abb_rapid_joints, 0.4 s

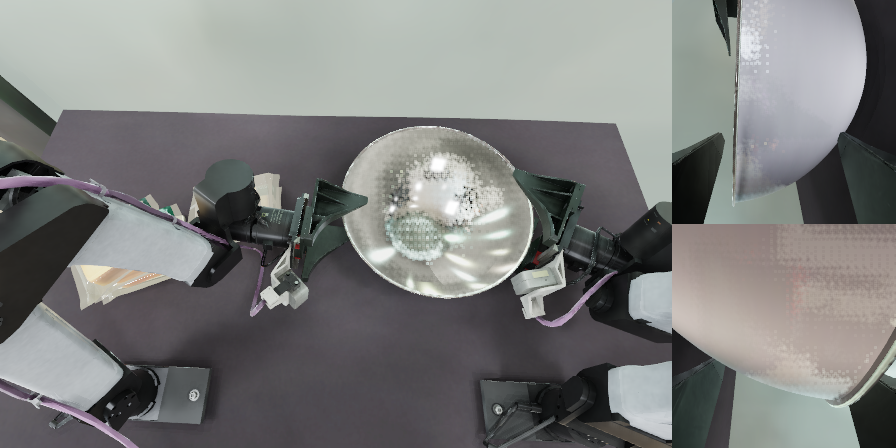R joints -20 102 12 68 -80 -110, 308 -251 101, 50 87 -7, 4 5 100, 86. L joints -32 109 30 64 63 92, 258 -9 99, -9 -99 -12, -19 14 -97, 86. Camera 55 0 561, 39 4 -92, 4 -100 -2
T_ROB_R: MoveAbsJ [-20.1,101.6,12.3,68.3,-79.8,-110.2], vmax, fine, tool0;
T_ROB_R: g_MoveTo 85.9;
T_ROB_L: MoveAbsJ [-31.8,109.0,29.6,63.9,62.7,92.1], vmax, fine, tool0;
T_ROB_L: g_MoveTo 86.3;

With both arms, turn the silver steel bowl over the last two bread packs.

T_ROB_R: MoveAbsJ [-19.9,100.3,12.0,67.5,-79.5,-110.4], vmax, fine, tool0;
T_ROB_R: g_MoveTo 86.6;
T_ROB_L: MoveAbsJ [-32.1,109.2,29.5,64.0,62.7,92.2], vmax, fine, tool0;
T_ROB_L: g_MoveTo 86.8;
